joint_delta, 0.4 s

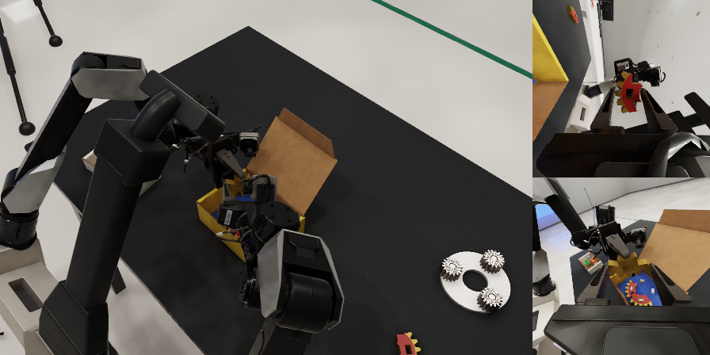R joints 44 87 -23 -71 10 -7, 299 -33 200, 52 84 -13, 80 -54 -25, 69. L joints -34 105 -51 -61 -67 -73, 309 -15 193, -12 -98 12, 8 11 99, 41. Camera -106 -516 964, 45 47 -76, 72 -69 0

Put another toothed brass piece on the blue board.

R500498502499499499515 L501501502501499497473
